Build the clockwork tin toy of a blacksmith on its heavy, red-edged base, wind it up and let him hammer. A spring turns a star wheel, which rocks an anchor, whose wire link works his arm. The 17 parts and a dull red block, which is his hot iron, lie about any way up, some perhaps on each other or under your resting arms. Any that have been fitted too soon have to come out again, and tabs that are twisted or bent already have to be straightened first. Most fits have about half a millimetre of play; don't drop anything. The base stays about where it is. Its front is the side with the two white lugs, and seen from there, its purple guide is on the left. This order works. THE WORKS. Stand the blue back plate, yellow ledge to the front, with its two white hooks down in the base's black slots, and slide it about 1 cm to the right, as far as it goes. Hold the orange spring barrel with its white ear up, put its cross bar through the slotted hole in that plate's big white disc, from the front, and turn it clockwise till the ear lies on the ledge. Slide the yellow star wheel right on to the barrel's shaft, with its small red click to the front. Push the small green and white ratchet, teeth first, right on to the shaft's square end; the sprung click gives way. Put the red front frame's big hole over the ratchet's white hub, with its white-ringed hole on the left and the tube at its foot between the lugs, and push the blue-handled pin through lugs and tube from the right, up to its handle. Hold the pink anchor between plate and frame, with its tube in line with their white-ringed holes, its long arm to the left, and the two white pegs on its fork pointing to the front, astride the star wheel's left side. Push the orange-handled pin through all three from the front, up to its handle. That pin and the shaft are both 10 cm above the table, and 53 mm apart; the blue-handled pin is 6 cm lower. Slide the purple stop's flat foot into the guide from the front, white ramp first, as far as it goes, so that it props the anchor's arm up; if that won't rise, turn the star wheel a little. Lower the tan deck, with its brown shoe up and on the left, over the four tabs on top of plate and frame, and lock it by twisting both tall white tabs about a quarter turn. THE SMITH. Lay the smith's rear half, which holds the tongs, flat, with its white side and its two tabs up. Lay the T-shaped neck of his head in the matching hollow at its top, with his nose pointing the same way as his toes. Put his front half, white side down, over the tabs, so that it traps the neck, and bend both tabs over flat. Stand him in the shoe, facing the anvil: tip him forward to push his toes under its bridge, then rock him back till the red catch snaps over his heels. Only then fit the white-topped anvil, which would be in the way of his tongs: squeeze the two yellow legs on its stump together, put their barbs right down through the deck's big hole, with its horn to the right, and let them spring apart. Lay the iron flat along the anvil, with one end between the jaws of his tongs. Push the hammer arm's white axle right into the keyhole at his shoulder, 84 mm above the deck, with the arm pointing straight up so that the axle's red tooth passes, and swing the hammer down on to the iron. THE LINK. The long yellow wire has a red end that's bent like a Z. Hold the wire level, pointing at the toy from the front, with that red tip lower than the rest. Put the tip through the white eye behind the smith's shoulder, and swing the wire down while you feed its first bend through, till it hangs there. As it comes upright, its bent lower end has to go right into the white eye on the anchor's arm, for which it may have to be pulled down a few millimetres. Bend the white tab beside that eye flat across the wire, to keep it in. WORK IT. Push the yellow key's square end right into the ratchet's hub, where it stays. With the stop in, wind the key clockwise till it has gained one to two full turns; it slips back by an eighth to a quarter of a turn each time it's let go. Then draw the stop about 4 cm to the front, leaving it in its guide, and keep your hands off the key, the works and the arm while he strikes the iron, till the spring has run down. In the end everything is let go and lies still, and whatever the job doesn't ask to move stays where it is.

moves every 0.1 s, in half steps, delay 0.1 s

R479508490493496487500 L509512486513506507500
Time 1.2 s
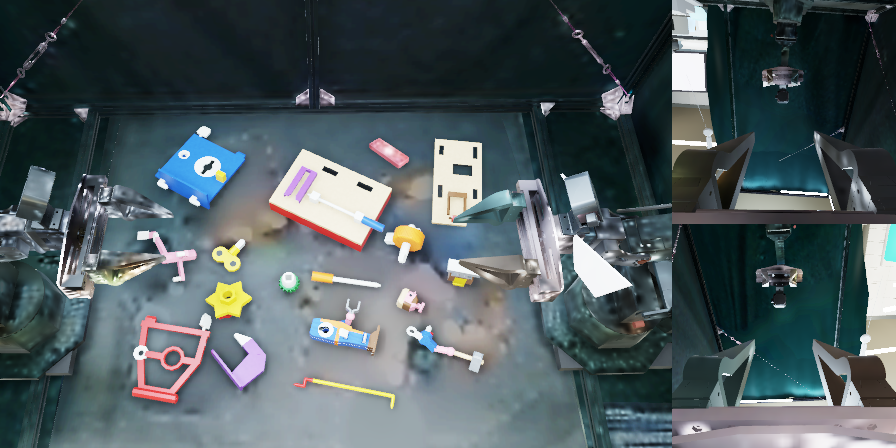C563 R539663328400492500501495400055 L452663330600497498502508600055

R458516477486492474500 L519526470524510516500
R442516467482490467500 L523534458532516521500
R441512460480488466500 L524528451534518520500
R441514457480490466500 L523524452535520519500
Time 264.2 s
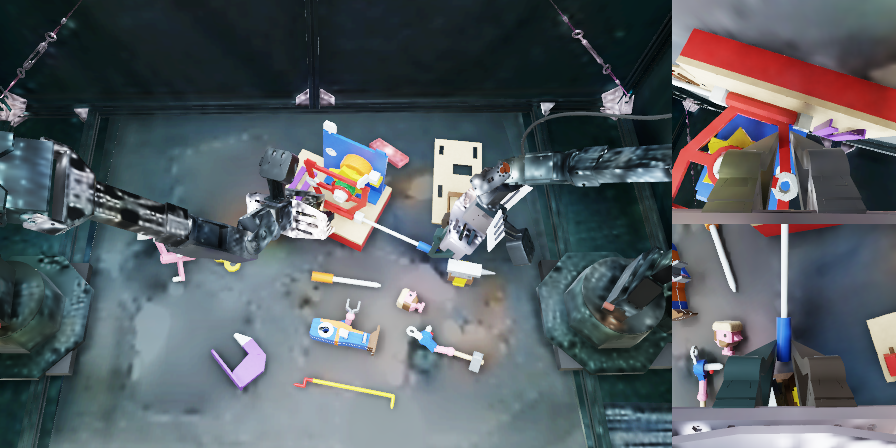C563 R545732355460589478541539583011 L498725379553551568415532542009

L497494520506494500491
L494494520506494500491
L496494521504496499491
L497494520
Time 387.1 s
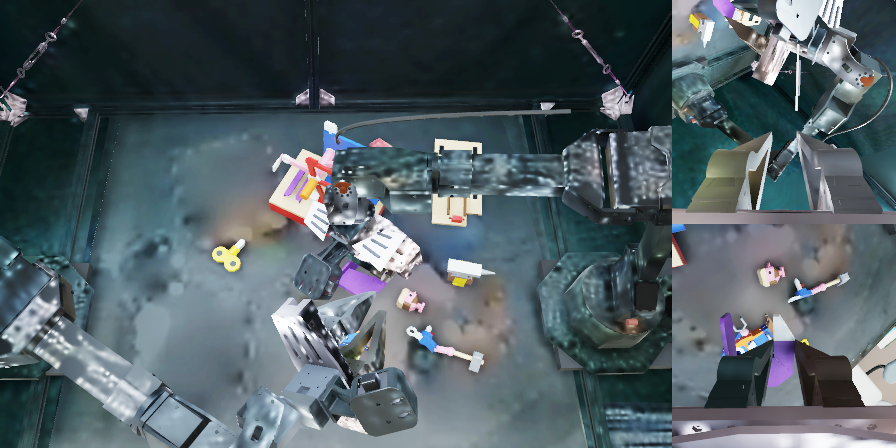C563 R519699330522594476570467437019 L514653304559526576457430557022

L498560518506486511500
L496558521507486510500
L493566524508484511500
L490580524510482516500
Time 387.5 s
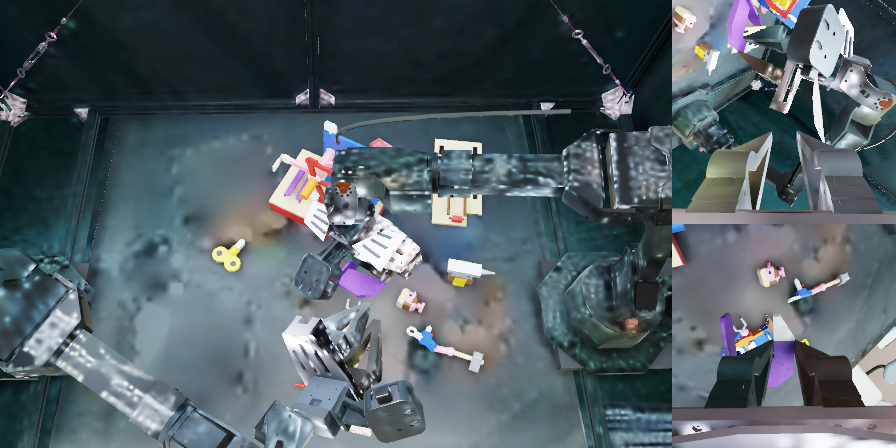C563 R519699330522594476570467437019 L514666305551527582460424551022

L493556521507486510500
L490554524507486510500
L486564525510484510500
L481576530513482513500
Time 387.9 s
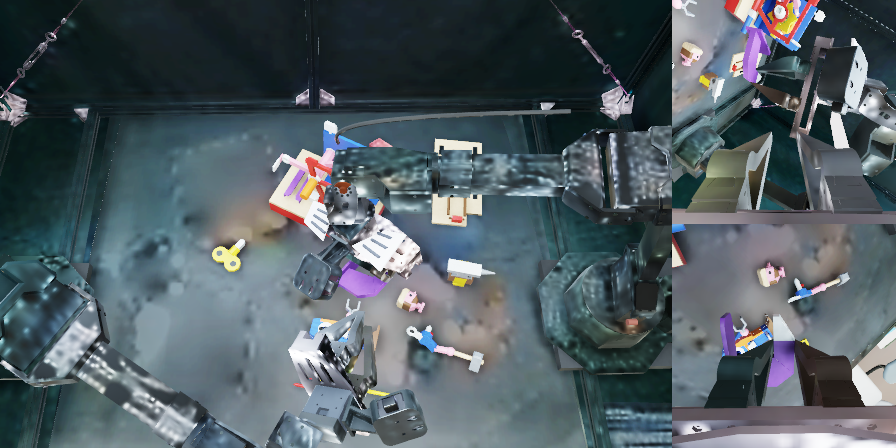C563 R519699330522594476570467437019 L512677307543527586463418544022

L486554525510486510500
L483552525510486510500
L479558527511484511500
L476564527513482513500
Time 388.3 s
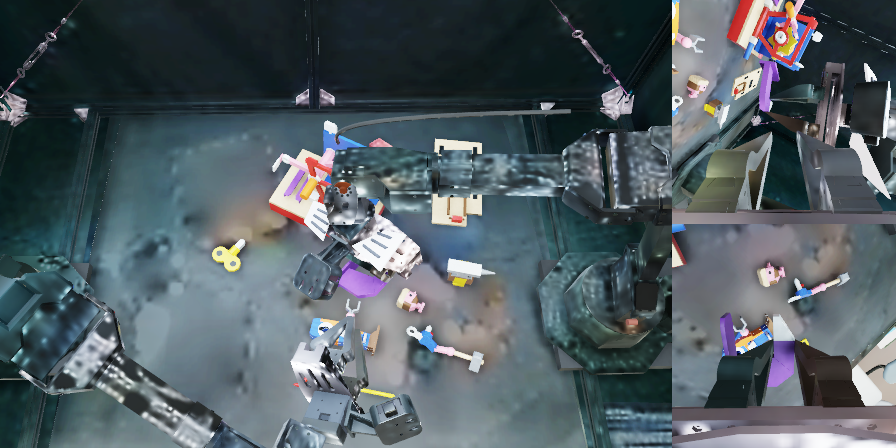C563 R519699330522594476570467437019 L509689309535524591468412535022

L479554527510484510500
L488536534508488506500
L494524540506492503500
L500516542503492500500
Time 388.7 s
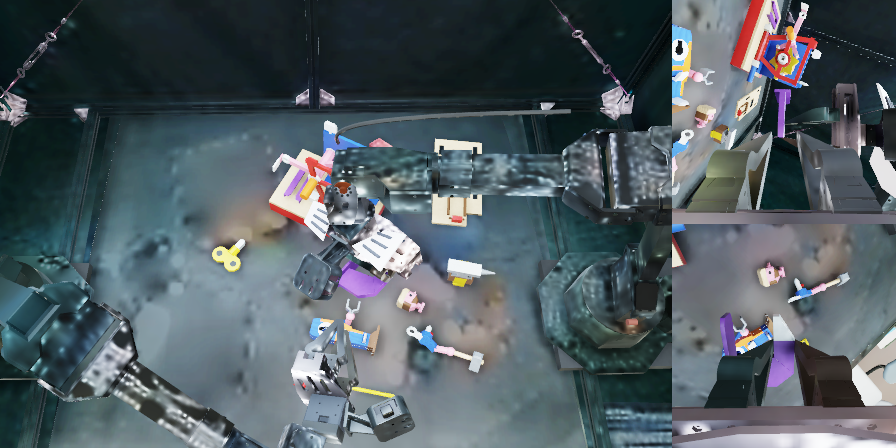C563 R519699330522594476570467437019 L506698312528521594473408528022

L500510537504494499500
L500508531504494499500
L500506525
L501506524
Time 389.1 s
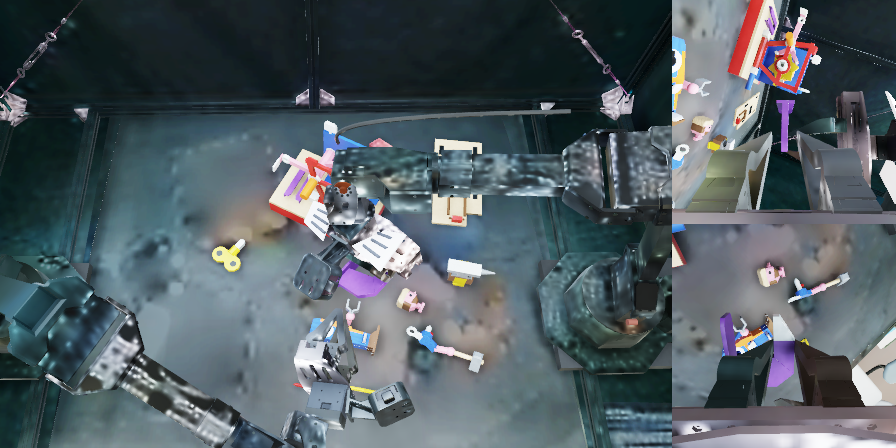C563 R519699330522594476570467437019 L506700317525520595474407526022

L501506527501496499500
L501506527
L500502523
L500500517
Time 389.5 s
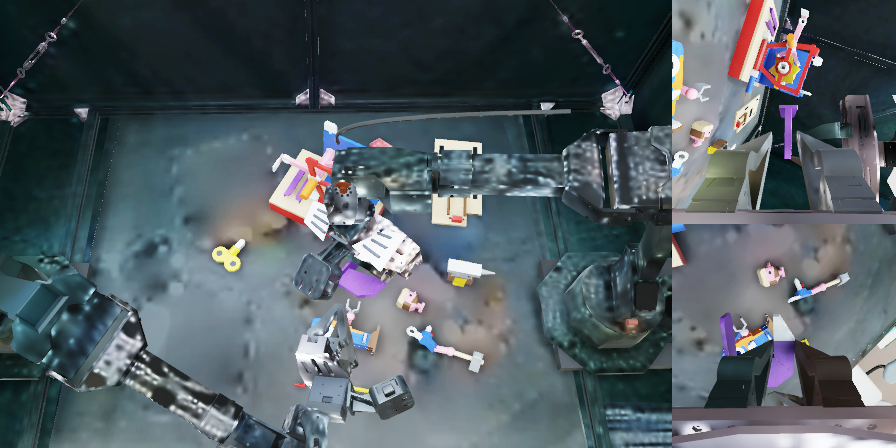C563 R519699330522594476570467437019 L506702319525520595474407526022

L500498514
L501496513
L500496514
L500496514
L499498510
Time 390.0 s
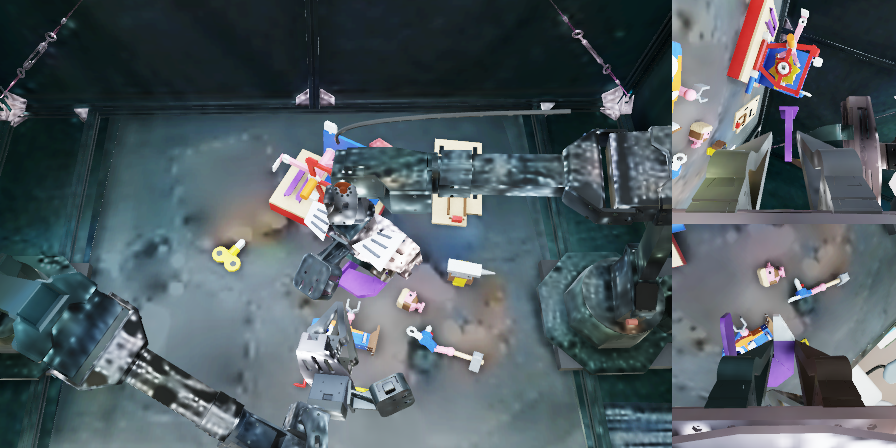C563 R519699330522594476570467437019 L506702320524519595474407526022

L500496506
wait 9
L503500517501500501500
L507500530503500503500
L505502537
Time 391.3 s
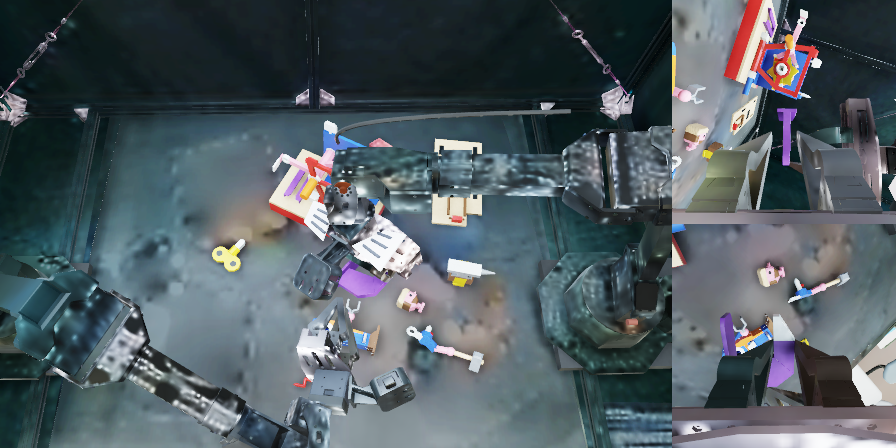C563 R519699330522594476570467437019 L506702322524518595473407525022

L504502535503500506500
L503502528
L500498523
L500496520
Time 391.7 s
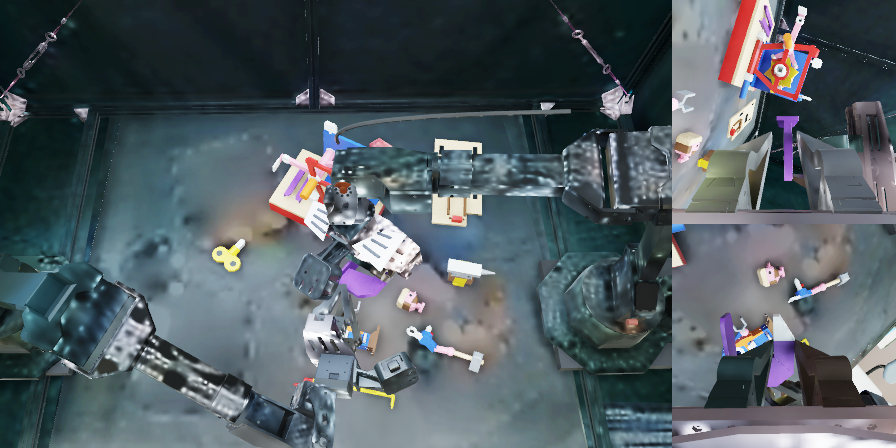C563 R519699330522594476570467437019 L508703327523517596475406523022

L501494518
L501494518
L503494520
L500494517
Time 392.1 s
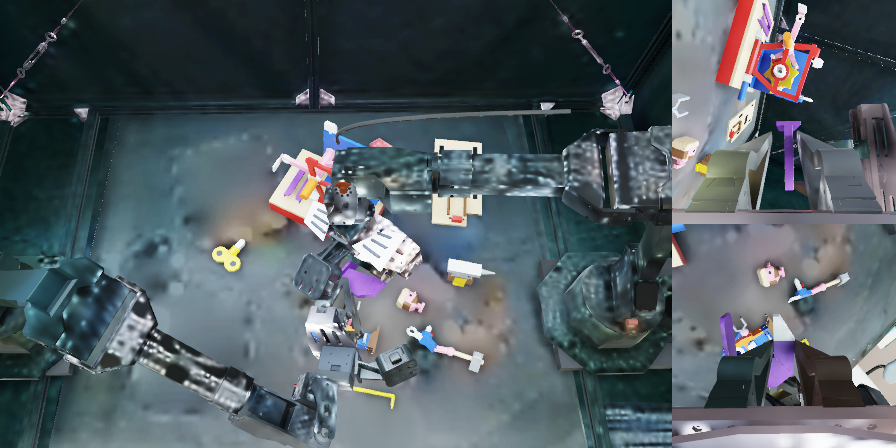C563 R519699330522595476570467437019 L508704330523517596476406523022

L499494510
L499492504
L497492503
L497492503
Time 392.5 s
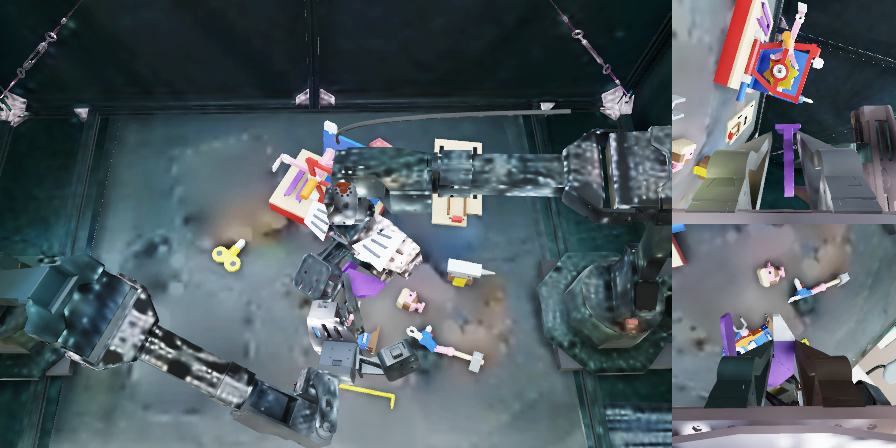C563 R519699330522594476570467437019 L508704331523517596476406523022

L497492503
L497496503
L499496501
hold
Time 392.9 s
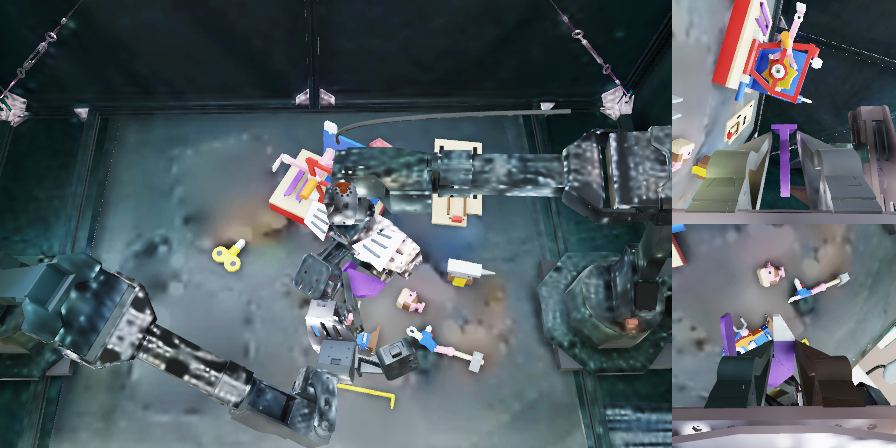C563 R519699330522594476570467437019 L508703331523518596476406523022

hold
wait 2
L499502501500500500478
L500500500501500501478
L500500500500500500490
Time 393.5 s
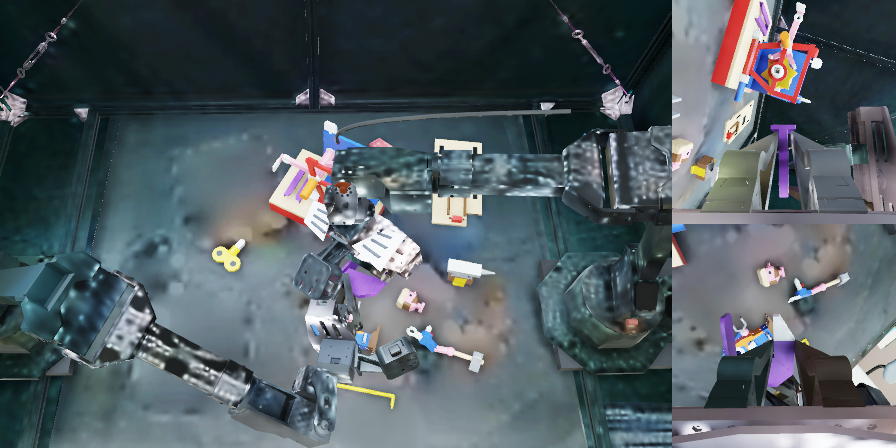C563 R519699330522595476570467437019 L508703332523518596475406523010

L500500500501500501493
L500500500501500501493
L500500500501500501493
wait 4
R500502500500500500514
R501502501499500499512
R500502500500500500509
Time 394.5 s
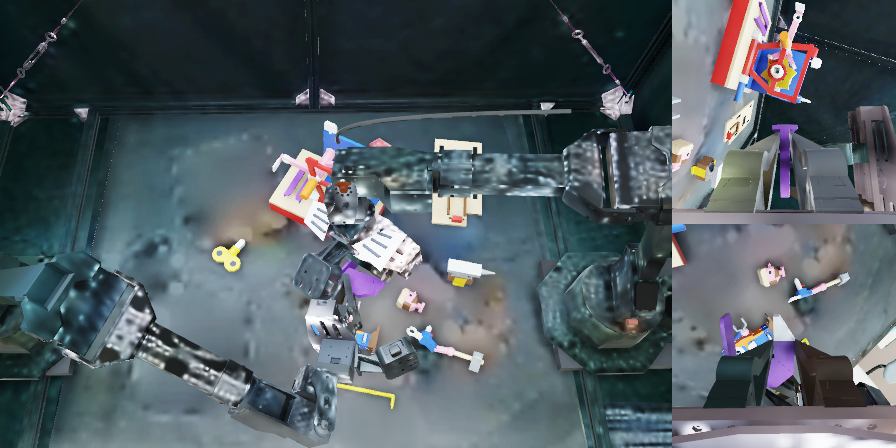C563 R519699330522595476570467437024 L508703332523517596476406523007

L501504499
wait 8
R493470507
R487442513
R484450513
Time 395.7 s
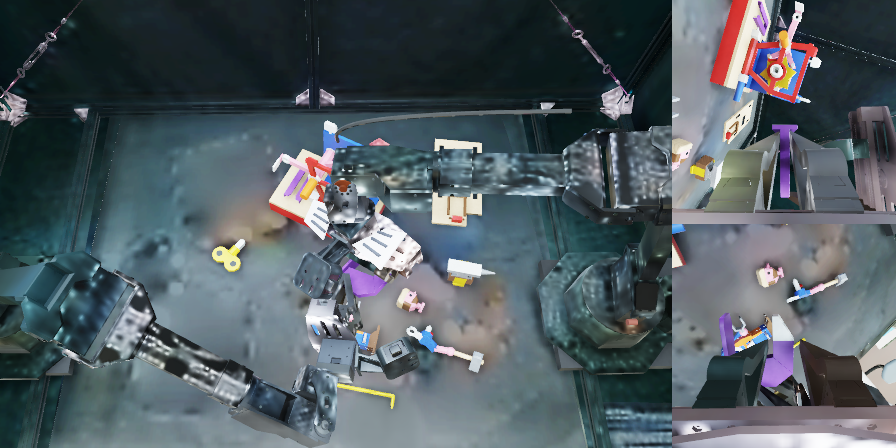C563 R519696331523594476570467437029 L508703332523517596476406523007

R501450499504504507500
R519444485507506516500
R526432478510506521500
R536444456510504524500
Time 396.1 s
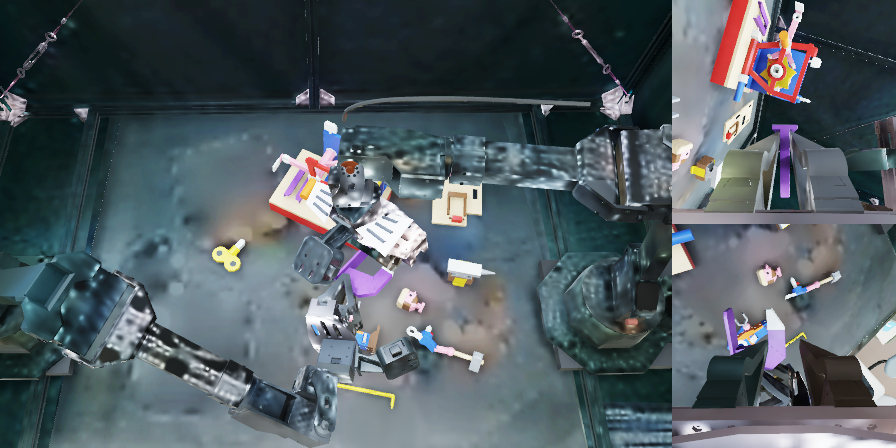C563 R520688331518596478569472434029 L508703332523517596476406523007

R544460442510504527500
R543468438511504528500
R539484431508504528500 L477484500496502490493
R532496427504506527500 L456468498490502482493
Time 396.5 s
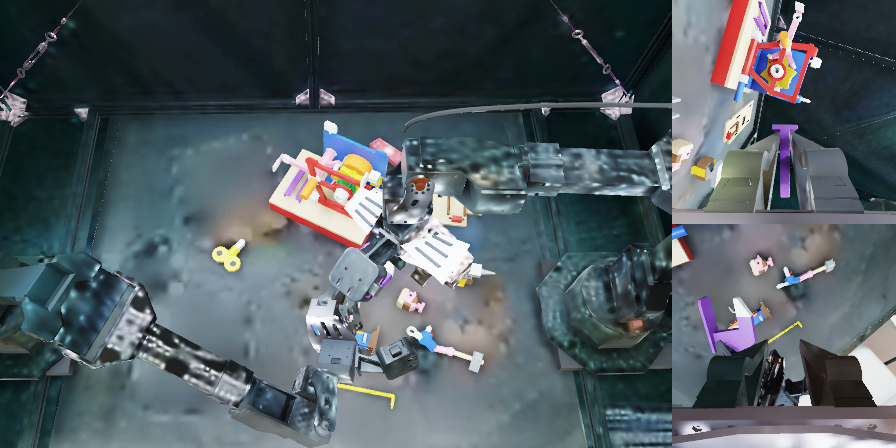C563 R527681324504599483570485430029 L508703332523517596476406523007

R529504421503506528500 L439450498487504476493
R517504446500502520500 L456456493490504482493
R519506445497500520500 L456466495492504483493
R523510441496504521500 L448472501490504482493
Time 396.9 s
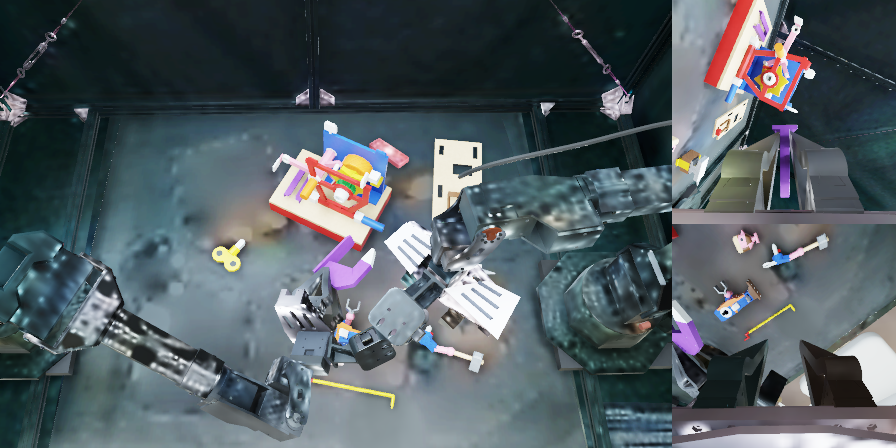C563 R532681311487598486568498427029 L500698332526520594464411529007

R529510424493504527500 L438466505487504479493
R522508439494500520500 L453474501490502484493
R524510442491500517500 L462486507490502484493
R532512441489502520500 L463496514489502480493
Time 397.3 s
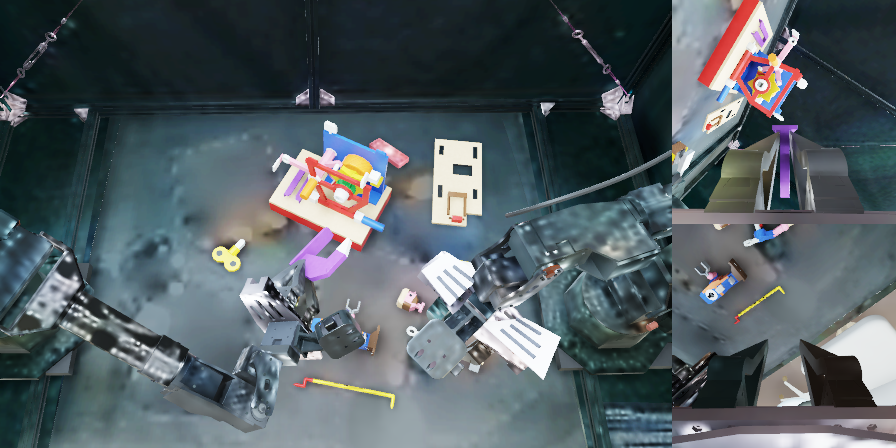C563 R537682300474595482566505425029 L492693333529523593454418534007

R537512430484500524500 L459498521486502477493
R544512425481496524500 L469508528483502477493
R546512430477496522500 L477518537483502477493
R541512442481498518500 L484522538486500480493
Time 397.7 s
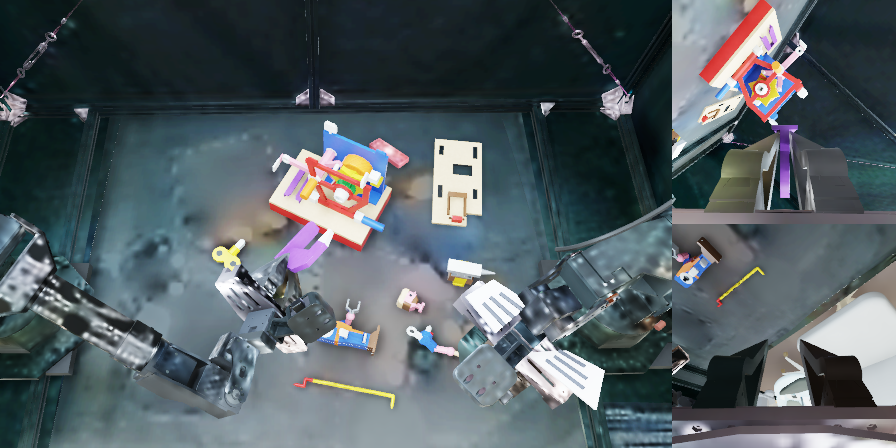C563 R545683289461588473565506424029 L487694336534527590443430542007

R543512444479496515500 L488530545483498477493
R550512442476494515500 L491538551480498474493
R536510456482496513500 L491530540486498483493
R516508476491496506500 L487532541483498483493
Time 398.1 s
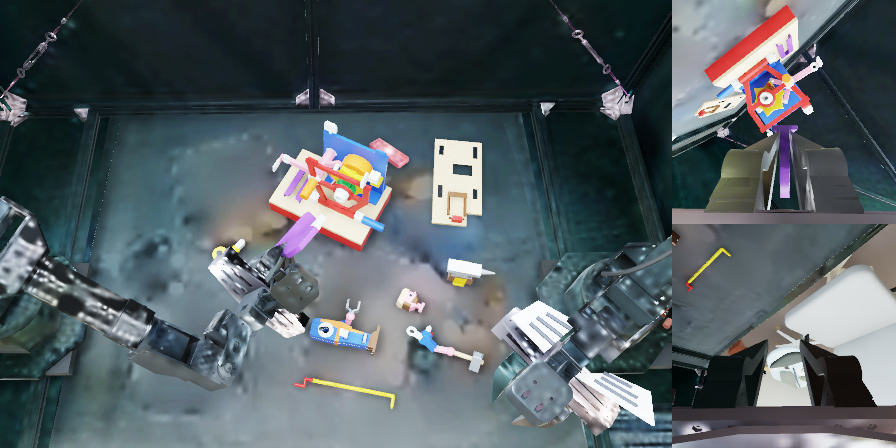C563 R552684281453580463565502424029 L486699342537531588433443548007

R501506490 L486540539479496479493
R496506496 L480548548473494476493
R494506494 L476552552472492477493
R494506494 L471552548470492476493
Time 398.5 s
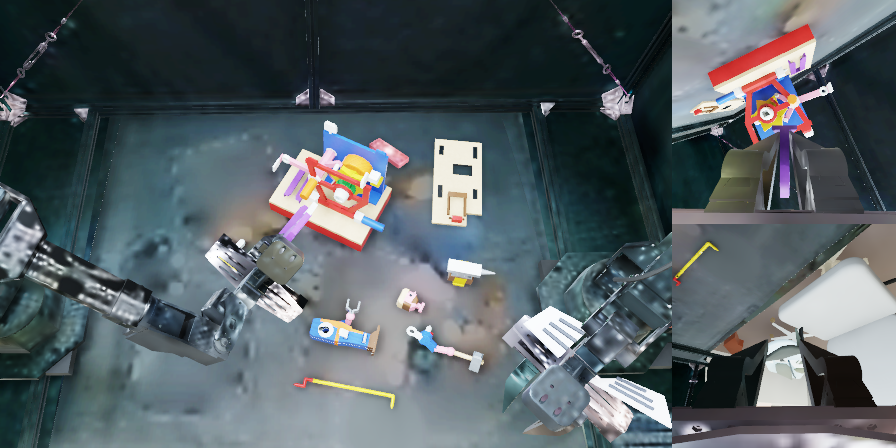C563 R555684279452577458566501425029 L485706350539538584423464553007

R494506497 L467554544470490479493
R497502497 L463554536470490481493
L460556536470488481493
L464552532473490484493
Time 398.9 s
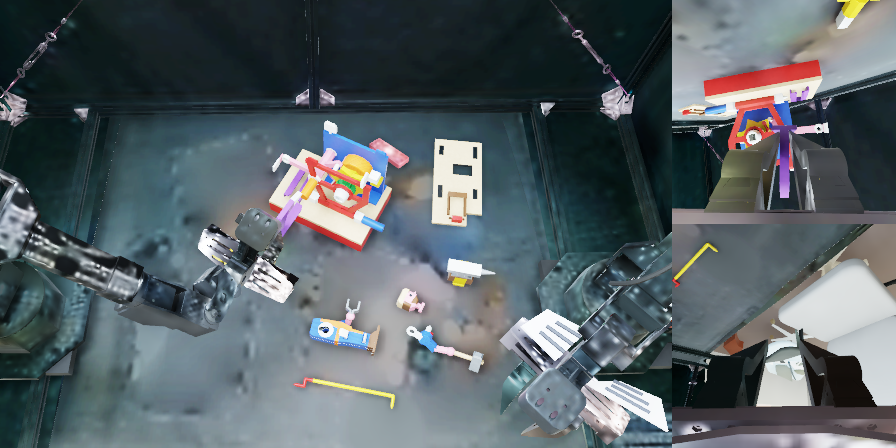C563 R554685278452578459566501425029 L480715357541548578415488552007

L467546529479492490493
L473540524484494493493
L477528517492496497493
L486524514
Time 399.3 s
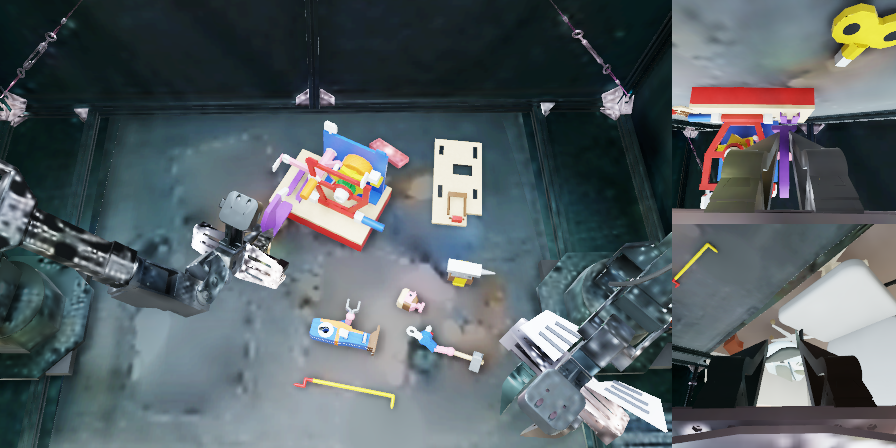C563 R554686278452578459566501425029 L477721362541554573412503547007

L491524514
L494526514
L493528516500500506493
L494526514500500506493
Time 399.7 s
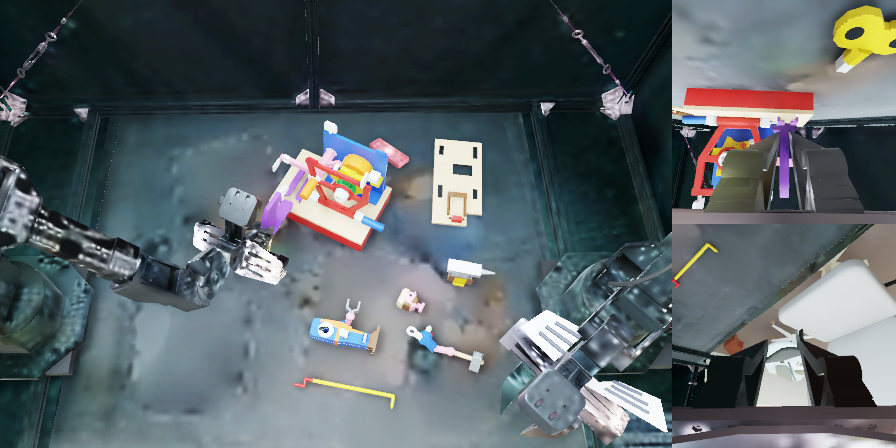C563 R554686278452578459566501425029 L477723363542554573412505547007

L494526514500500506493
L496526513501500507493
L496520510500500506493
L494514506
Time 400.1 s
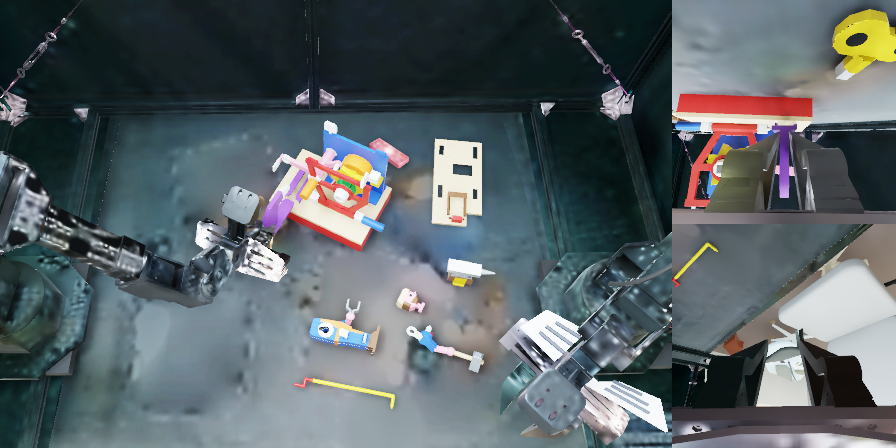C563 R554685278452578459566501425029 L477725365542555573412505547007

L494510503
L493510504
L494508503
L493510501
L491508503
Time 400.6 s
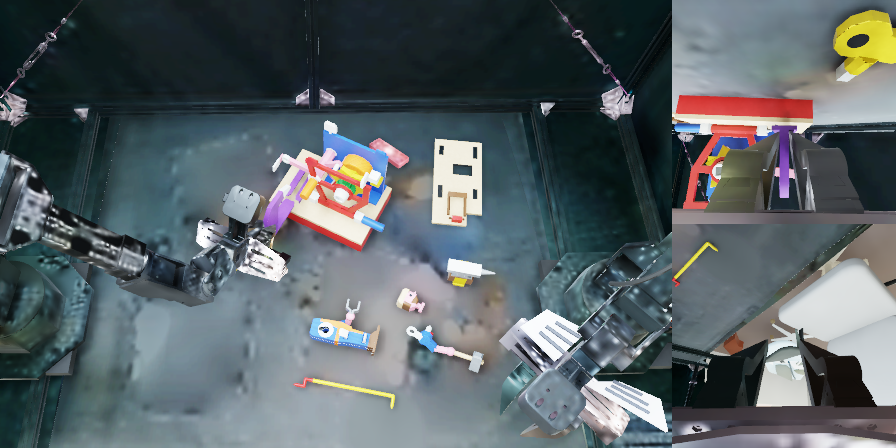C563 R554685278452577459566501425029 L477726366542555572412505547007

L494506503
L496504501
L496504501
L497502500
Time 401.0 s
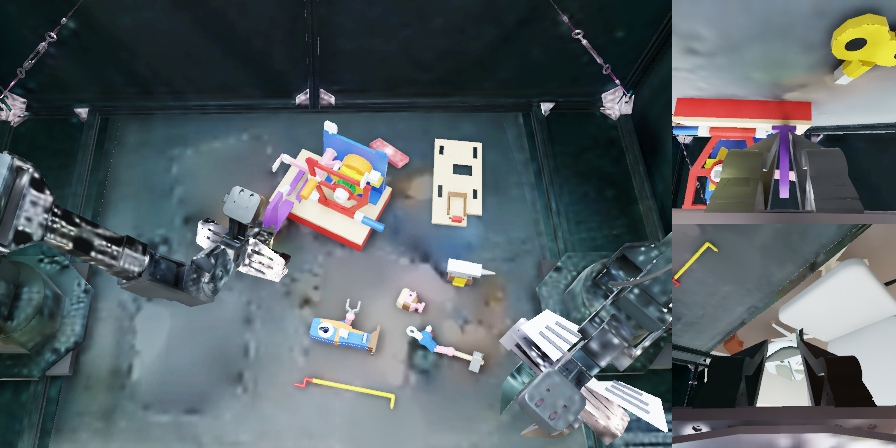C563 R554685278452577459566501425029 L477727366541555573412504547007

L497502500
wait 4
L499504501
L500508503503500500493
L501510504
L503510506
L503506506
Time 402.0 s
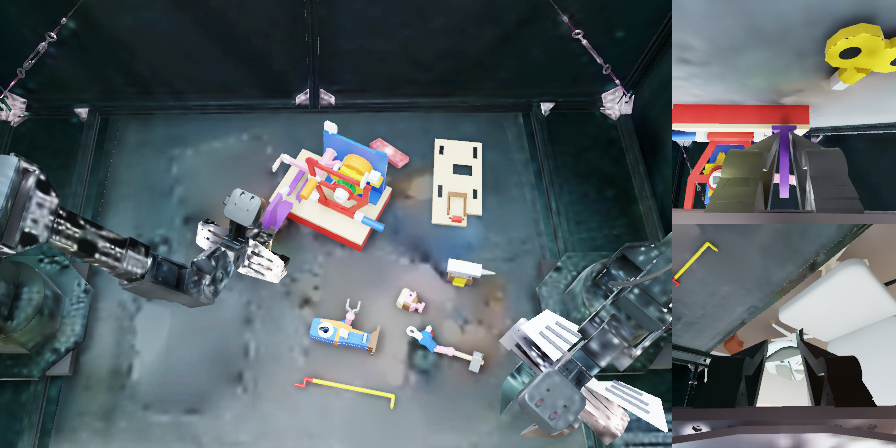C563 R554685278452577459566501425029 L477728366541555573412502547007

L503502503
hold
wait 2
L503502506
L504502507
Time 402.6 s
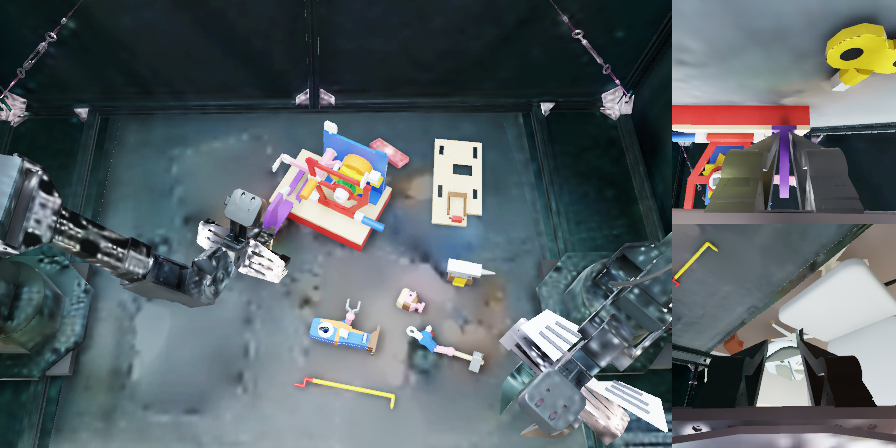C563 R554685278452577459566501425029 L477729367541554573412502547007

L504502510
L507502510
L507502510
L508502511
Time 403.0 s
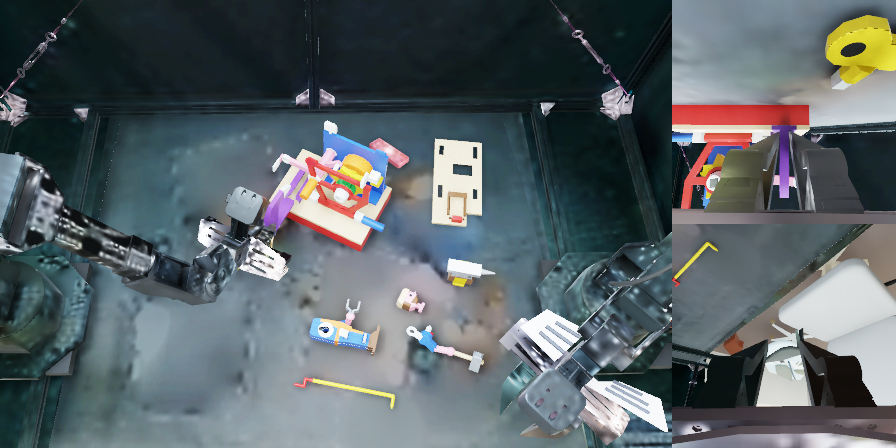C563 R554685278452577459566501425029 L477729368541554574412502547007

L508500509500498497493
L510500510
L508500509
L508500509
